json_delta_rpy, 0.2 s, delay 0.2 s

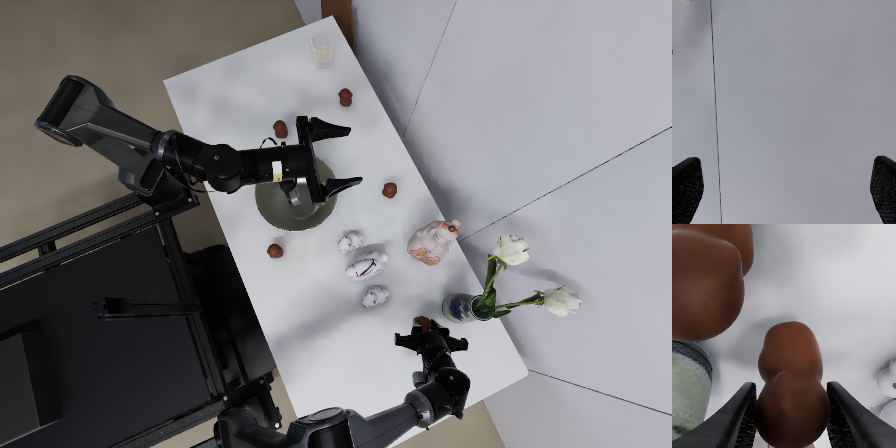R 457 -287 68, 22 44 -87, -88 48 2, 35. L 408 65 375, 95 -20 -23, 21 98 1, 88. Camera 279 -163 953, 10 21 -97, 91 -41 0

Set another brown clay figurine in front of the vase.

{"right": {"position": {"x": 0.3, "y": 0.0, "z": -3.0}, "grip": 0.00}, "left": {"grip": 0.89}}
